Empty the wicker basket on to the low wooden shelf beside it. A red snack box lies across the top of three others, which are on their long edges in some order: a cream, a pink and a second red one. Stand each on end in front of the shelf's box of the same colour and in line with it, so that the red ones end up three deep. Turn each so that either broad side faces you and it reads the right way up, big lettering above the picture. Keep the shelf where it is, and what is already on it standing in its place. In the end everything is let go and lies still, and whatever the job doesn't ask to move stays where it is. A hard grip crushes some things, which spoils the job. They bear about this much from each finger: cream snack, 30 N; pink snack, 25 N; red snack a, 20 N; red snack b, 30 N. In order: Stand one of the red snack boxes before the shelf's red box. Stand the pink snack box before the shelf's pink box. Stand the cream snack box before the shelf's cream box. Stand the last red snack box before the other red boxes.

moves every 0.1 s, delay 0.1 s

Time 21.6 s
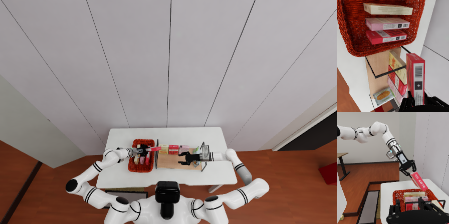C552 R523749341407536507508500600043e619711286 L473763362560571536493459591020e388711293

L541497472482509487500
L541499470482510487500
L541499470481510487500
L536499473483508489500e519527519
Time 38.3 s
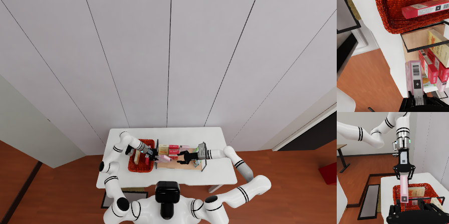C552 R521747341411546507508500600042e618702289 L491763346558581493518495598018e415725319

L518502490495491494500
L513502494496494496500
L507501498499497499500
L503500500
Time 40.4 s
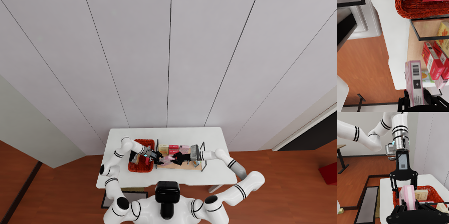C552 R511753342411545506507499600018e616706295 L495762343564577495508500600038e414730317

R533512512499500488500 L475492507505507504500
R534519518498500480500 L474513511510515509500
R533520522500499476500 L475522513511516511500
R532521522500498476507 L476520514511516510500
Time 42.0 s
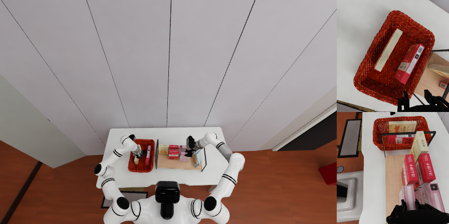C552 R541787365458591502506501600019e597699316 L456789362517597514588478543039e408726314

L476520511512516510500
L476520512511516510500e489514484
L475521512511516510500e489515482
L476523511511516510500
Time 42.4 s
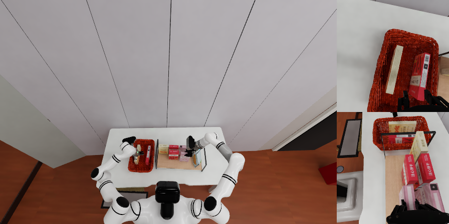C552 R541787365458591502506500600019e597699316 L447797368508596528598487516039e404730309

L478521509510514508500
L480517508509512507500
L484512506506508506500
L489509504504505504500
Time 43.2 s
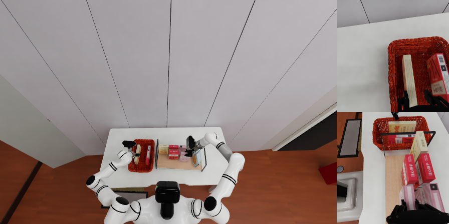C552 R541787365458591502506500600019e597700317 L438806372504591542600500491039e398736300

hold
R497505510 L500514506
R494511520 L501527511
R494513515 L503529511
R496513505 L504523511
R500509500 L503519510
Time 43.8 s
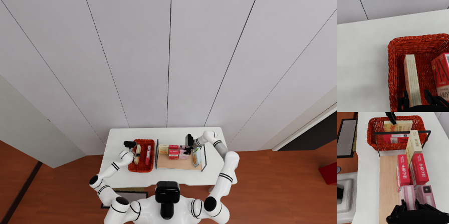C552 R539790371457590503506500600019e592703320 L437815376503591542600500492039e401739301

R500504500 L502517508
R501501500500500500514 L501510505500500500476
R501500500500500500512 L501503502500500500476
R501498499500500500508 L501500501500500500484
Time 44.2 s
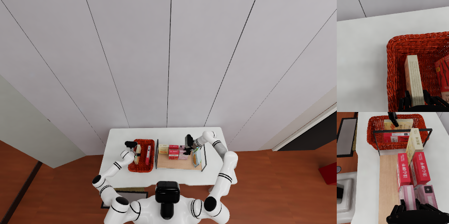C552 R539792371458590502506500600027e592704320 L438820378503591542600500492027e404742302

R500496500 L501500501500500500494
R503480499 L500500501500500500495
R504465498 L500500501500500500495
R498460493500499508512 L499479499500500500505
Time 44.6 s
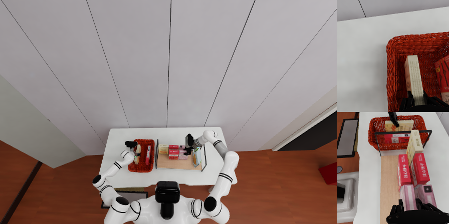C552 R540785370457590502506501600031e594703319 L438820379503591542600500492021e403740302

R492463485500497516512 L498458497
R490469478499496521507 L499450497502501500500
R487471475498496523500 L501454494502502500500
R486472474498496524500 L510461488504510497500
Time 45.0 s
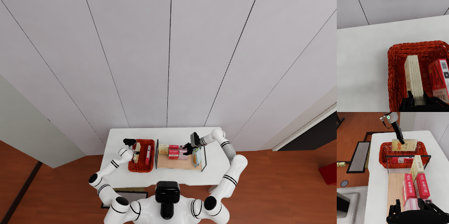C552 R535772364437578499500501600042e600702314 L438805377504590542600499491021e400735302

R485471474498495524500 L518464485508517494500
R485471473498495524500 L520472478508518492500
R483471473498495524500 L521476476508518492500
R486476477498496521500 L522477476508518492500
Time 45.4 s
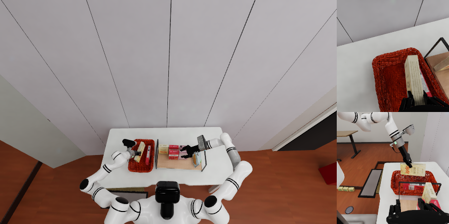C552 R529759354415552492492501600042e606710308 L447791371523584549594493467021e392731294

R488479480498497518500 L523476476508518491500
R491485486499498512500 L524476476507518491500
R494489489499498509500 L524477475507518492500e494504474
R497494495499498505500 L526476476508518491500e498508478
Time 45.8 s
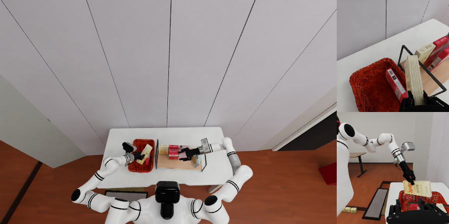C552 R524751346406531488487500599042e607717305 L459779360549573548577489438021e387731281

R499498498 L530477476507518490500
L531479478507518490500
L532481481507518491500
L533484483507518491500
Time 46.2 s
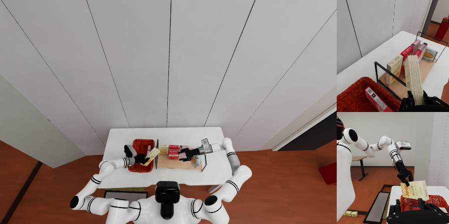C552 R524751346405529487487500599042e607718305 L470771352567562541558489420021e387734276

L535485485507518491500
L538486486507518490500
L540487487508519490500e521526519
L536489489506517491500e522524520
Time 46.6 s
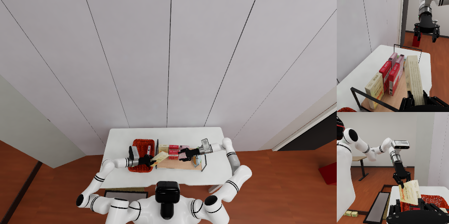C552 R524751346405529487486500599042e607718305 L486765345584548525530496405021e393742281

L533490490505515492500
L524492492504511494500
L517494494502507496500
L509497498501503498500
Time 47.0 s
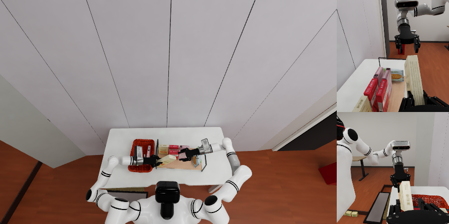C552 R524751346405529487486500599042e607718305 L496763342591540513515500401021e398747286

L504499499
hold
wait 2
R483506498501501500500
R466511495
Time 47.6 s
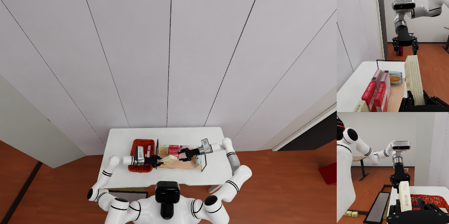C552 R523751346405529487486500599042e607718305 L497762342591539512513500401022e399748287

R470512495501500500494
R480508498500500500494
R490504500500501500476
R496502500500500500479
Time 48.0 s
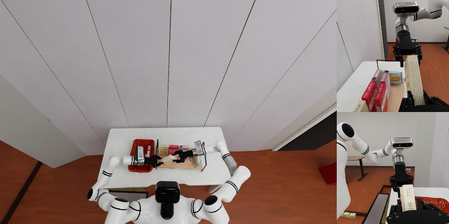C552 R513754344405529487487499599033e606721305 L497762342591539513514500401022e399748287

R500501501500500500487
R501501501500500500494
R501502501500501500495
R500502501500501500495
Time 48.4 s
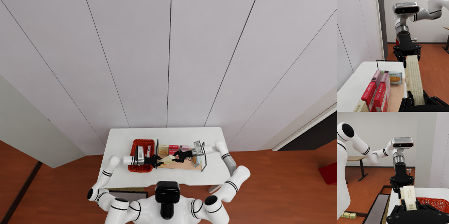C552 R512754344405529487486500599021e606721305 L497762342591539512513500401021e399748287

R500501501501500500505 L499499500500500500519
L499499500500500500519
R508501501500501498500 L486494498500500500514
R515501501500501497500 L473489496
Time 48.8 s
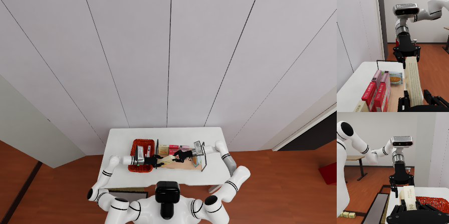C552 R513755344405530488487499599021e606720305 L495761342592538512513500401039e398747287

R507509507500503488500 L473502507495493505500
R493515513501504480500 L480516516491486509500
R484515515503504477500 L483520520491483511500
R483515516503504476500 L483520520491483511500e494491501
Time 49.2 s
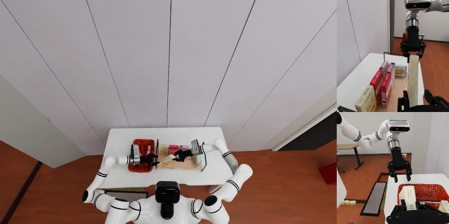C552 R513760347412548492492503600021e606713307 L487763346586546520527492404039e395743285

R481516517503504476500 L483520521491484511500e497491506
R479516519503503476500 L485519521492484510500
R478519520503503477500 L485520521492484511500
R476521520503503477500 L484520521491484511500
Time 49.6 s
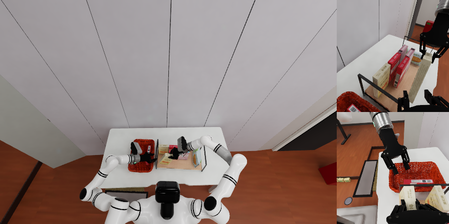C552 R506768354434575498501504600021e596698317 L480772354572562532552483416039e393739287

R478523517502502479500 L484519521492484511500
R480522515502501482500 L485520520492485511500
R486524512501500490500 L487520518491485511500
R487525511501498497500 L487520519491484511500
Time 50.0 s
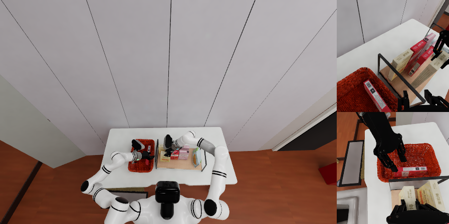C552 R499778362456590503507500600021e575692326 L474781361553576537573481434039e395733296

R493524509 L489519518492485511500
R494520506 L490520516491485511500
R497511503 L492520515491484510500
R499504501 L493521515491484510500
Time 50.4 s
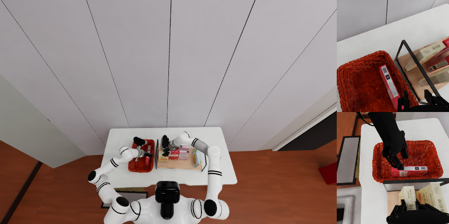C552 R496786366458591503506500600021e569698328 L467792369529589535591486460039e404730309

L493522514490485510500
L493523514490485510500
L494521512492486509500
L496518509493488507500
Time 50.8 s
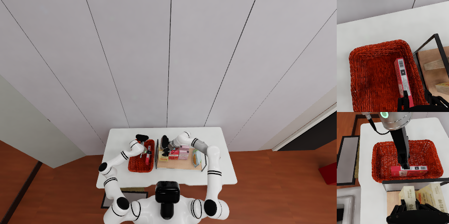C552 R496786366458591503506500600021e569698329 L463801374509596526599495483039e415729318

L498512507495492505500
L498509505496494504500
L500504502498497502500
hold
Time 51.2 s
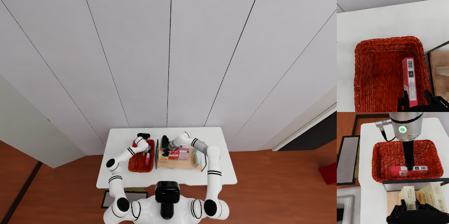C552 R496786366458591503505500600021e568698329 L462805376502598521600499492039e423728322

hold
hold
R496503508 L501514504
R493506516501499499500 L501528507500501500500
R493508517 L502531505
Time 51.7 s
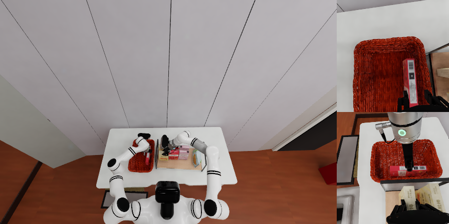C552 R496787368458591503505499600021e567700329 L462808377502598521600500492039e424729322

R496509514 L501526503
R499510509 L501521503
R498509502 L500520503
R498505499 L500512502500500500477
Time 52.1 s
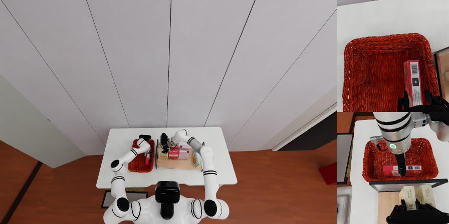C552 R494791373459591503504499600021e560704330 L463819379502598521600500492039e428734322

R499502501 L500505500500500500477
R500500501500501501514 L500501500500500500484
R499500500500500501511 L499501500500500500495
R500497501500500500507
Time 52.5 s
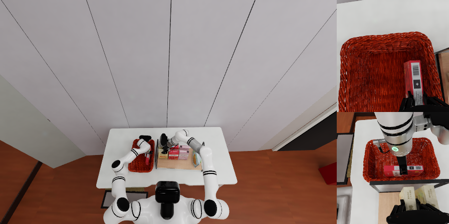C552 R494792373458591503504499600032e560705330 L463820379502598521600500492019e428734321

R500495501
R502480499 L498479498
R506466498 L497457497
R512460492501501506511 L498447499500499500500
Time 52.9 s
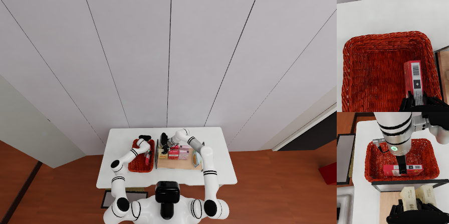C552 R495785373458591502505500600032e565701329 L463813378502598520600499492019e427732322

R517463484501501511511 L498450499499497499500
R528465478501502516507 L501453497495490496500e503480507
R530465473502502519500 L503454496492483493500e509479508
R534467470501502519500 L505458494490481492500
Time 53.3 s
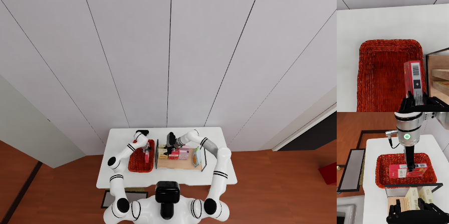C552 R502770362440580503504499600042e587697321 L463794376505599514600494507019e427722325

R534466470501503519500 L506459495490481491500
R533467469500503519500 L507460496490481491500
R533468468500503519500 L507461496490481491500
R529473471499502516500 L509463493490480491500
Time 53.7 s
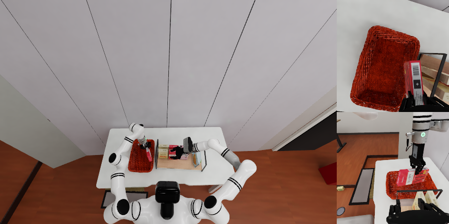C552 R514755350420559506505498600042e609700303 L465779374516599502592485536019e430713327

R525479475499502514500 L511466491491480491500
R517485482499502510500 L513471488491481491500
R512490486498502507500 L514475487490481491500
R506494493500500503500 L517481483490482491500
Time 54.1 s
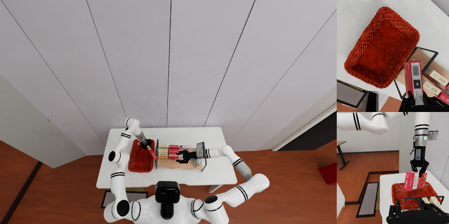C552 R520748343412547507507500600042e617703291 L469768370527596495578481560019e431708328

R502499497 L520485481490482491500
L521491477490482491500
L522495476490481491500
L524500473490482491500
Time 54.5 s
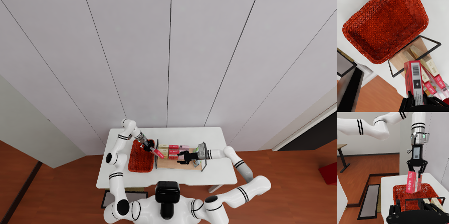C552 R521747341411545506507500600042e618703289 L478762363541591491554483583019e427712326

L526503471490483491500
L527503471490483490500
L527502471490482490500
L523502474492484492500
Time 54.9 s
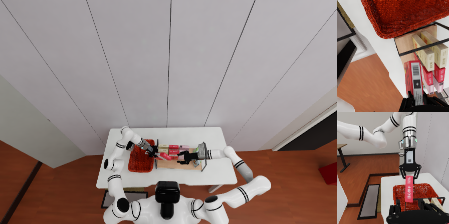C552 R521747341411546507507500600042e618703288 L490763350556582493523493597019e421725322

L521502477493488493500
L515501484495492494500
L511500489497494496500
L506500494498497498500
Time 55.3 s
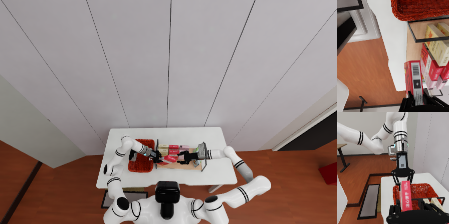C552 R521747341411546507507500600042e618703288 L495763344563578495509499600019e419733318

L503499498
hold
hold
hold
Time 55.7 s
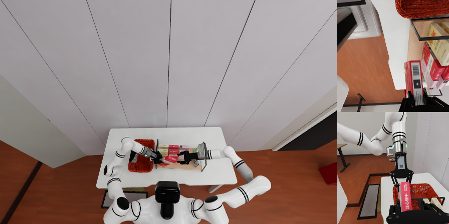C552 R521747341411546507507500600042e618704289 L496763343563577495508500600019e419735317

R485510502499501501500
R469519503498501502500
R469517500498499501494
R477509500500499501494
R489504500500500501476
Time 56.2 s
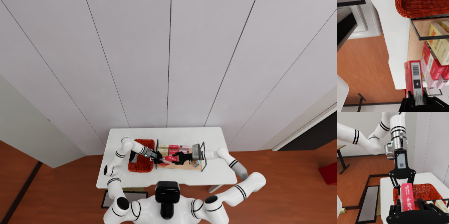C552 R512752342411545507508501600039e616707293 L497763343564577495508500600019e419735318

R496503498499500500479
R499501499500500500487
hold
hold
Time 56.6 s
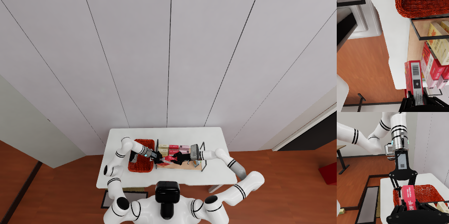C552 R510753342411545507508501600019e616708294 L497763343564577495508500600019e419735318

R500501500
L500500500500500500521
L499500500500500500521
R509502501499500498500 L490489501500500500515
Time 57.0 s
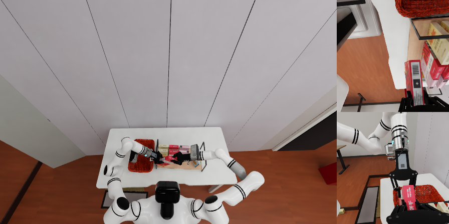C552 R510753342411544507508501600019e616707294 L497763343564577495508500600036e418734318

R518504501499500497500 L480478501
R517512506500499488500 L467481503
R511519510499499480500 L460490503
R504521513500498476500 L455495502
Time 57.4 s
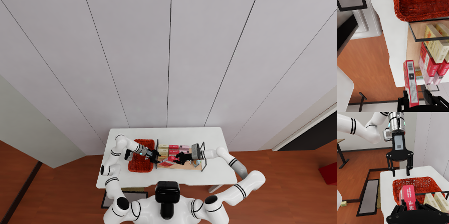C552 R516759344419558505508503600019e613702298 L486756344564576495509499600039e413729316

R502522515501498476507 L455495501e471487484
R501524517502497476500 L461496502e473485485
R501527518501497476500 L466496503
R498528516500497479500 L475497502
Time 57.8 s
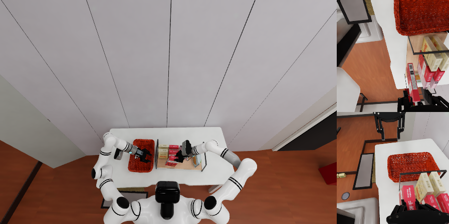C552 R518769349440580503508502600019e604692309 L473754344564576495509500600039e405725312

R497527514500497482500 L482499500
R496527512501498490500 L491500500e489491492
R496526511501499497500 L496501500e489491493
R498523510 L497499501
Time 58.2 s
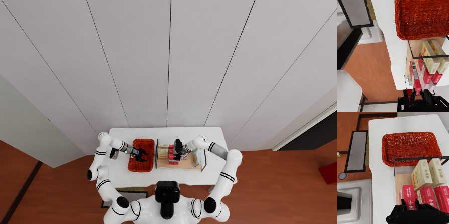C552 R517780355457590503506500600020e591691319 L467753344564577494509500600039e401722310

R499519508 L498500500
R499510504
R500504501
hold
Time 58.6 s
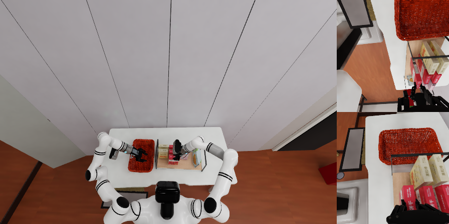C552 R517786358457590503506500600020e589696321 L467753344564577495508500600039e400721309

hold
R500507505
R500514509499500500500
R500515506
R500513501
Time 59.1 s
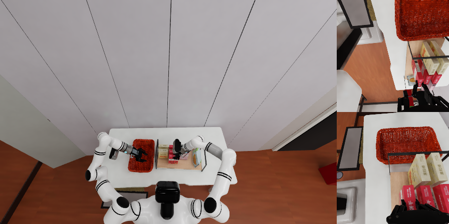C552 R517790361457590502506500600020e588698322 L467753344564577495508500600039e400721309

R500507499
R500503500
R499500500500500500514
R500500500500500500512
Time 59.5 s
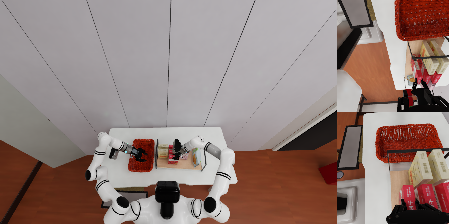C552 R517792360457590502506501600022e587700323 L467753344564577495508500600039e400721309

R500498500500500500508
R500496500
R504479499
R507462498
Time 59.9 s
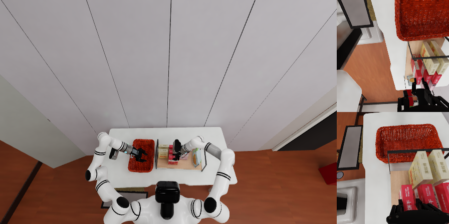C552 R517789360457590501506501600031e589698321 L467753344564577495508500600039e400721309

R518456496
R528458490
R533464487
R531469488
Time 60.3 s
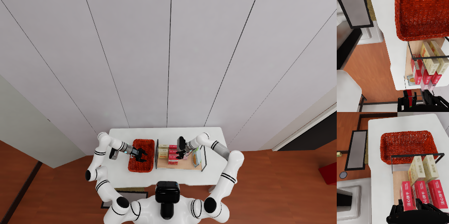C552 R525774357457590502505501600031e594690317 L467753344564577495508500600039e400721309

R524478490
R517484493
R508492496
R503497499
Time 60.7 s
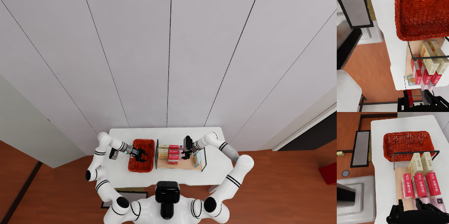C552 R533766354457590502506501600031e600685310 L467753344564577495508500600039e400721309

hold
hold
hold
hold
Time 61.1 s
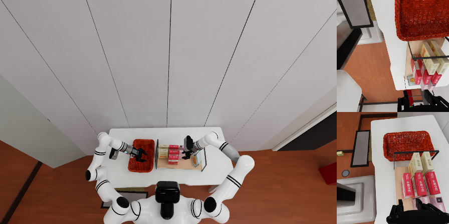C552 R533766353457590502506501600031e600684310 L467753344564577495508500600039e400721309

hold
hold
hold
hold
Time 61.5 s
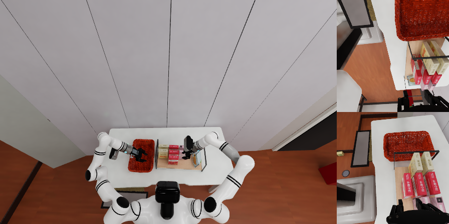C552 R533766353457590502506501600031e600684310 L467753344564577495508500600039e400721309

hold
hold
hold
hold
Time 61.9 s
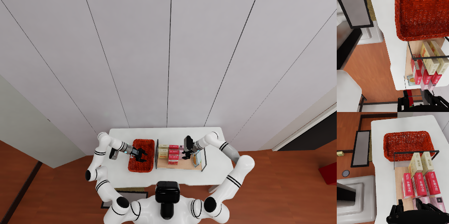C552 R533766353457590502506501600031e600684310 L467753344564577495508500600039e400721309

done
